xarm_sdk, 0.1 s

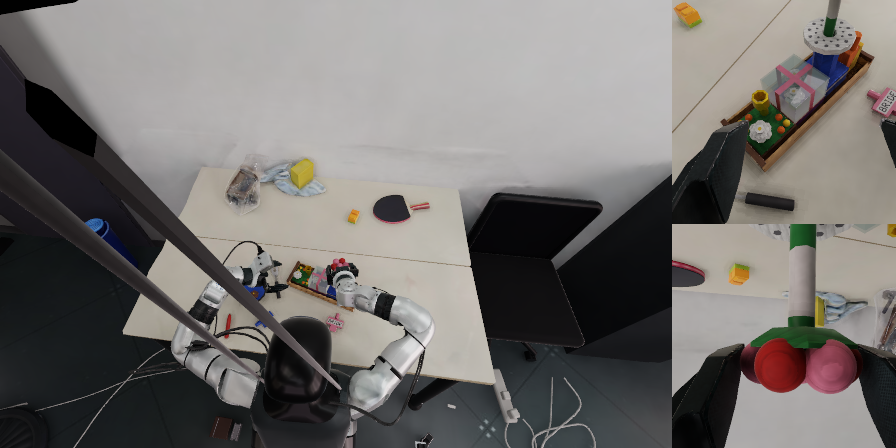R 369 -53 181, 81 17 -55, -21 98 -1, 60. L 323 122 173, 39 -77 -50, -89 -45 0, 77. Camera -119 -57 1012, 62 3 -79, 8 -100 3
right.set_servo_cartesian([369.4, -53.0, 181.4, -179.4, 56.3, -167.6])
right.set_gripper_position(615)
left.set_servo_cartesian([323.4, 121.6, 173.4, 179.8, -59.7, -62.8])
left.set_gripper_position(791)

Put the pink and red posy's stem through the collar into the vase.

right.set_servo_cartesian([368.4, -54.1, 169.3, -179.2, 55.9, -167.4])
right.set_gripper_position(594)
left.set_servo_cartesian([323.4, 121.5, 173.4, 179.9, -59.7, -63.0])
left.set_gripper_position(783)
